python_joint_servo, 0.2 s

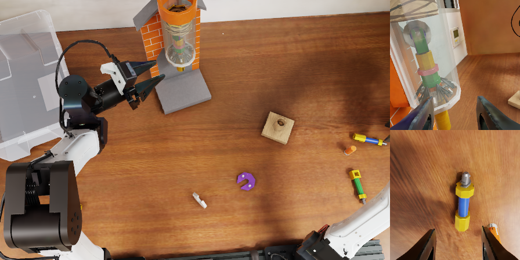R joints -49 127 107 -76 -14 57, 299 -528 74, 12 24 -96, -96 29 -4, 37. L joints -2 103 53 58 64 4, 428 85 252, 41 -91 6, -90 -42 -16, 36. Camera 23 29 893, 37 -3 -93, -8 -100 0
right.servo_j([-0.857, 2.225, 1.873, -1.325, -0.250, 0.992])
right.gripper.move(0.037)
left.servo_j([-0.043, 1.794, 0.928, 1.010, 1.111, 0.065])
left.gripper.move(0.036)

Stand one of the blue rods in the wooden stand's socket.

right.servo_j([-0.861, 2.242, 1.843, -1.301, -0.227, 1.000])
right.gripper.move(0.038)
left.servo_j([-0.034, 1.824, 0.886, 0.990, 1.102, 0.078])
